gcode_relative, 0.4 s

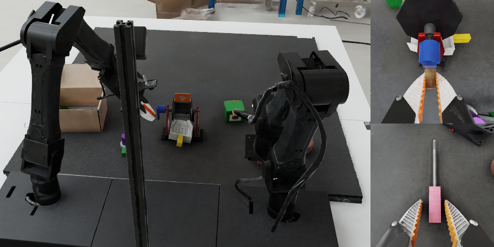R 228 -250 14, 52 1 -86, 1 -100 -1, 36. L 328 72 71, 2 -66 -75, -100 -1 -2, 15. Camera -727 -118 813, 81 7 -59, 8 -100 0

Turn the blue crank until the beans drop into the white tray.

T1 G91 G1 X-6.7 Y3.9 Z26.9 A-0.5 B0.1 C-1.0 S35.9
T2 G91 G1 X0.0 Y0.0 Z0.0 A0.0 B0.0 C0.0 S0.0
